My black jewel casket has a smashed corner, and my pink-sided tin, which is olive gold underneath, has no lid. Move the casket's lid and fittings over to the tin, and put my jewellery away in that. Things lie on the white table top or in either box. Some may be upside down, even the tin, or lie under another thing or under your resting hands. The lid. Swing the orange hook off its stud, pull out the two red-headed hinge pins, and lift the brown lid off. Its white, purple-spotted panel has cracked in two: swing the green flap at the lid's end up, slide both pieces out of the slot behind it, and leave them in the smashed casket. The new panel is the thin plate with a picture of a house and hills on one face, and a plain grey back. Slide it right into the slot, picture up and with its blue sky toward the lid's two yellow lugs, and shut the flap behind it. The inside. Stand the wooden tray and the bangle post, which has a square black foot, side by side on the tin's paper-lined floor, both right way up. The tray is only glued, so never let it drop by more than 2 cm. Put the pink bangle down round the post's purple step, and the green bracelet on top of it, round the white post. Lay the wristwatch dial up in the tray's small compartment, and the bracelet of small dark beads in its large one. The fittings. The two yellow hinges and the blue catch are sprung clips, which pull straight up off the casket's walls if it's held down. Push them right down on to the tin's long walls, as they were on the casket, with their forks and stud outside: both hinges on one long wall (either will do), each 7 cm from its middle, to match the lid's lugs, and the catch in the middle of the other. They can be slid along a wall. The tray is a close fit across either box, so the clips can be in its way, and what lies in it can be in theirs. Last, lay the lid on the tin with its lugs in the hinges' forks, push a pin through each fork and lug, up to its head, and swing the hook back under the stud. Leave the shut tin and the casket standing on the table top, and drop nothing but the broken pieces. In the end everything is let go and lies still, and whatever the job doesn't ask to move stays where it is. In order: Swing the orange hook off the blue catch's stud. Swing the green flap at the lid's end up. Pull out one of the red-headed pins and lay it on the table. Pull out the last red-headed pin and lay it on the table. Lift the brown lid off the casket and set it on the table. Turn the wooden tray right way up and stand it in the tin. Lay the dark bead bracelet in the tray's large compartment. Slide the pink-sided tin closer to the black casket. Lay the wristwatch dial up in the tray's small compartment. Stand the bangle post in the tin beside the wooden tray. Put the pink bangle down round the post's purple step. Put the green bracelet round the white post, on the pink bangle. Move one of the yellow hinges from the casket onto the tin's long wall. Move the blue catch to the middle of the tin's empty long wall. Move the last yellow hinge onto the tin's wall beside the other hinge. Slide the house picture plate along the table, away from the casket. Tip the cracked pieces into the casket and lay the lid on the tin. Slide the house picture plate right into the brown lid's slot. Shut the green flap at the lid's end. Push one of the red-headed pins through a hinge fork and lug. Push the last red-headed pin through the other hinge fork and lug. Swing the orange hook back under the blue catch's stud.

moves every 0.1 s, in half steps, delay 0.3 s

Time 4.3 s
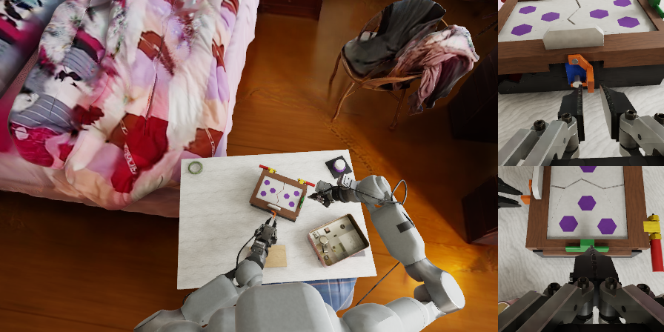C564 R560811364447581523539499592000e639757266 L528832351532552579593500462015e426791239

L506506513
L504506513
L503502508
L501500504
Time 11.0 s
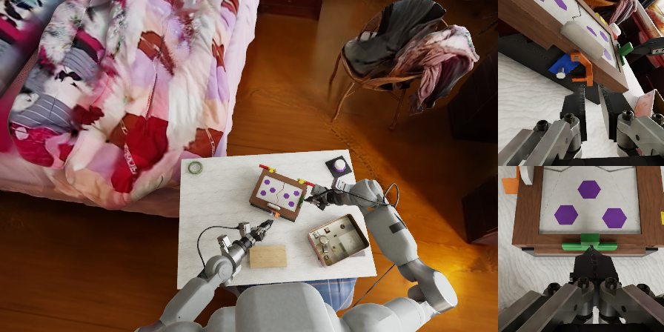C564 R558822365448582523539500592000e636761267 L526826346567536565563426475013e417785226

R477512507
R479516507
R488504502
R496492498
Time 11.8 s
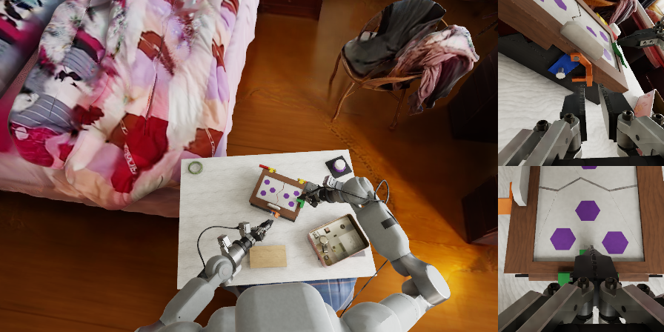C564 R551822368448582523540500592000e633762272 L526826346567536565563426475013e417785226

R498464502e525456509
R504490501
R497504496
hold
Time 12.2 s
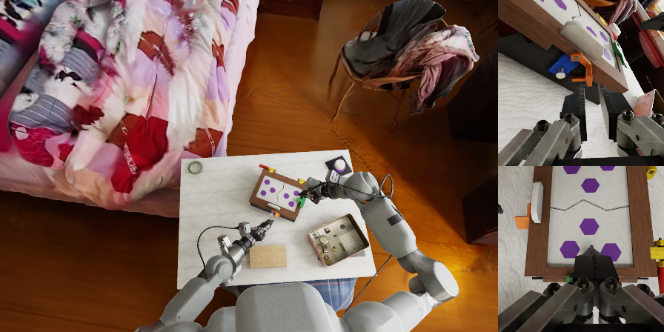C564 R551812368447582523540500592000e636757273 L526826346567536565563426475013e417785226

hold
hold
R520506521501500494526 L500480500500500500513
R539512543500500488526 L500460500502502500513
R541510545500500488521 L498454504504502501509
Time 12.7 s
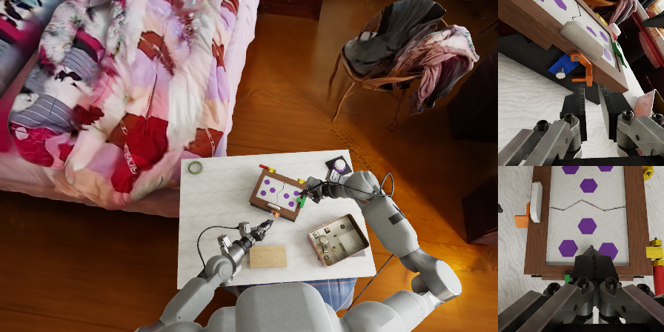C564 R551811368448582523540499592000e637754274 L526826346567536565563426475013e417785226

R543514544498500488506 L495454511509506509500
R549520543494500485500 L496452518514512516500
R545518540494502485500 L495454520514512514500
R548520534492502485500 L493468523514512514500
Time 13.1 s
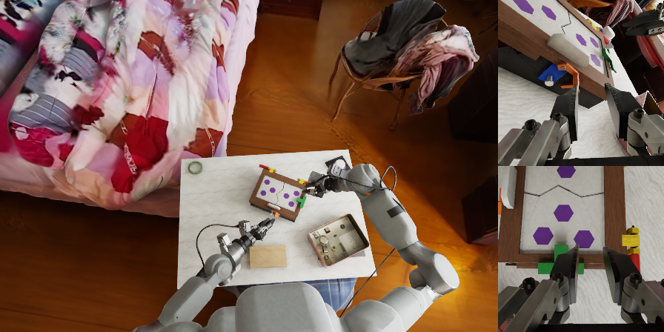C564 R558814375454586523539497592025e636753279 L526820346568536564564428473025e416784227

R555526529486502482500 L492480527518514518500
R545520524488502484500 L493486525514512516500
R521508513495502493500e497476522 L492492527514514518500
R506502503e505480507 L491494535519518523500
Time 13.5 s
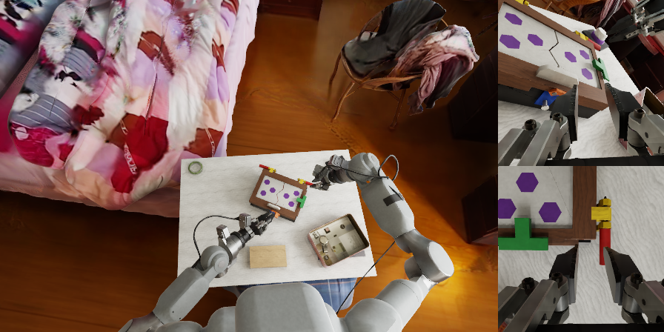C564 R568818382464592517539498592026e633750287 L525812350570537561568438460025e412782233

R506500501 L488496543523518525500
L488500543521518525500
L488502543521520523500
L486500545521520525500
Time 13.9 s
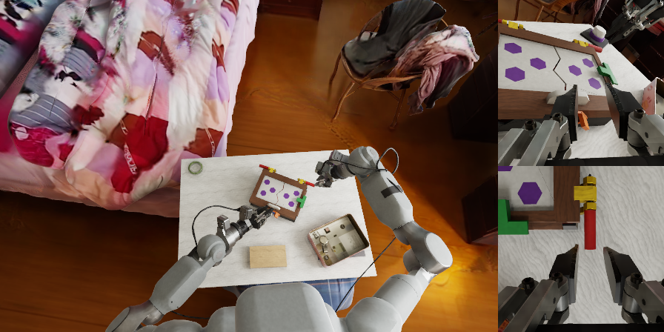C564 R572820384469594514540499592026e631746291 L524810356571540558570454445025e409779242

L484502544521518525500
Re506482503 L488498543521518525500
Re508480503 L489502541521518525500
R506502501 L489500541521520525500
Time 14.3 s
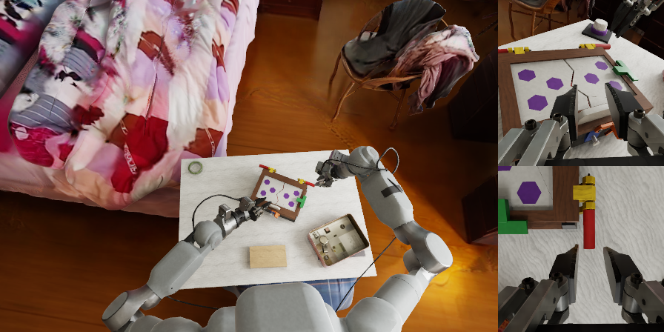C564 R572820384469594514540499592026e632746292 L522811364572544554567476430025e407775253

L487502541521520525500
L487500543521518523500
L489502541521518523500
L489500541521520525500
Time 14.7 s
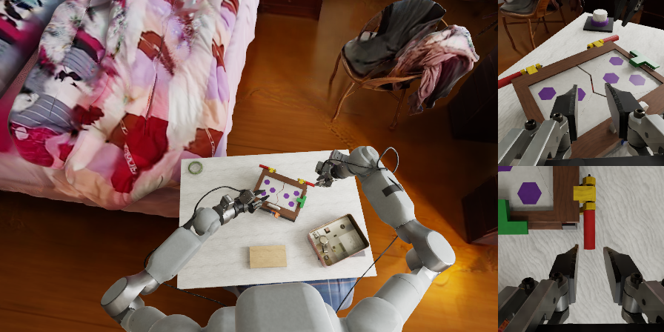C564 R572820384469594514540499592026e632743292 L520811371571549550558499419025e406770264

L489500541521520525500
Re506484503 L488498543521518523500
Re506482503 L490500543521518523500
R504500501 L488500543521520525500
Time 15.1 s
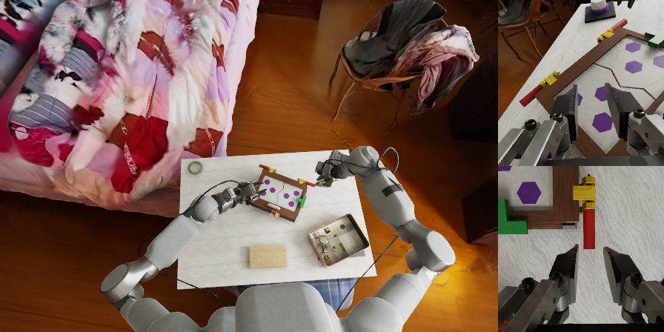C564 R572820384469594514540499592026e632743292 L518811379570553548544521413025e406765273

L488500545521520525500
L488500549521518525500
L488504547521518525500
L488504547521520525500
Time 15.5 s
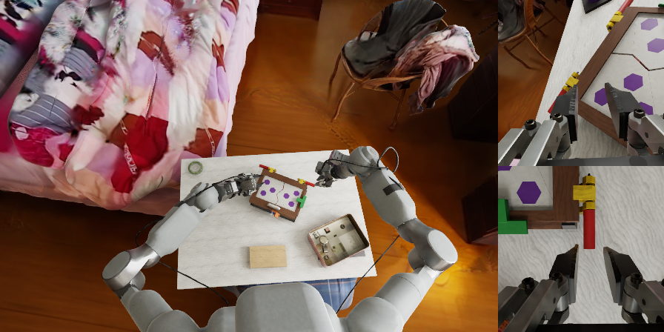C564 R572820384469594514540499592026e633741292 L516811387567558547526541412025e408759282

L487514543519520525500
L487518543519518525500
Re504486502 L488528533519516523500
Re506484503 L491530523516514518500
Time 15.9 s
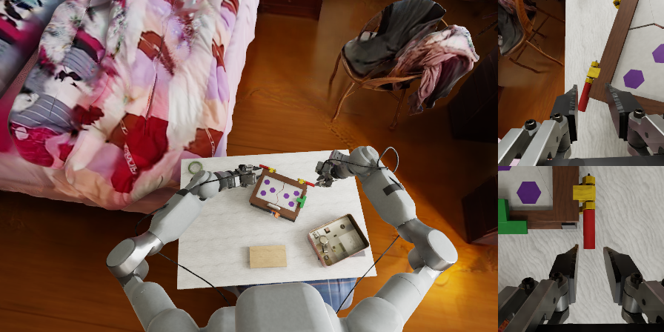C564 R572820384469594514540499592026e633741292 L514812396563562547505557418025e411754290

R504500501 L494530515512512516500
L496522514511510511500
L497518512507508509500
L495518507505506509500
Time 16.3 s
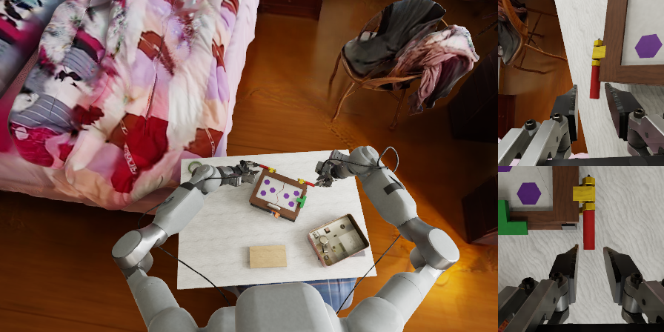C564 R572820384469594514540499592026e633739293 L513817402559565548486566426025e414751295

L497512506505504507500
L497512506505504505500
L498512504505504505500
Re504486502 L497512506505504507500
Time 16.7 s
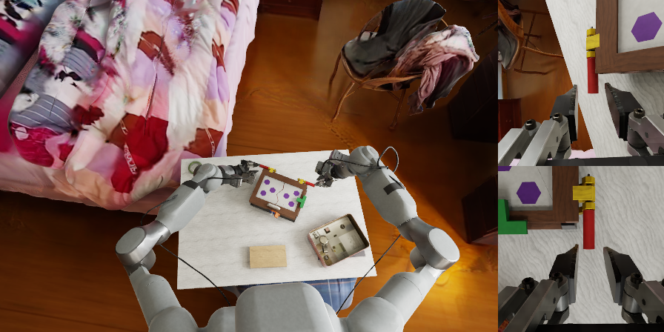C564 R572820384469594514540499592026e633739293 L512821405557566548478569431025e416751297

Re504484502 L499510504503506504500
R504500501 L500504502
L496504501
hold
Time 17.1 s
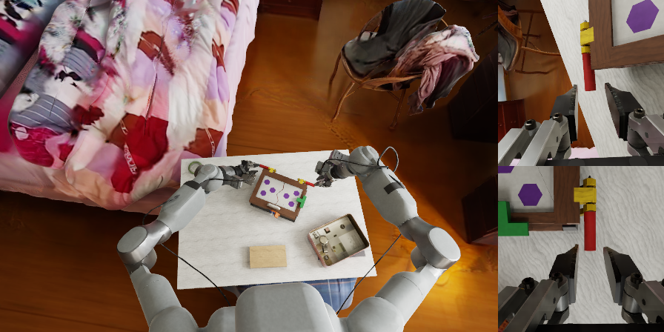C564 R572820384469594514540499592026e634738293 L512823405556567549474570434025e417751298

hold
R496514501 L505512511502498502500
R492526503502500498500 L510520517
R492524499 L511516511
R492522497 L507516511
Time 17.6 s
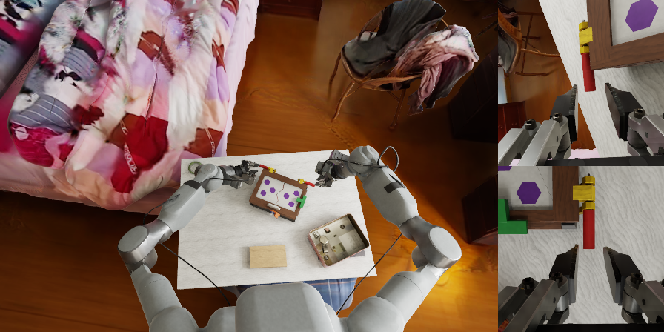C564 R572820384469594515540499592026e634737293 L512823406556567549473571435025e418751298

R492520499 L507516511
R492520499 L509516509
R494514499 L503512506
R496512499e497492508 L503510504
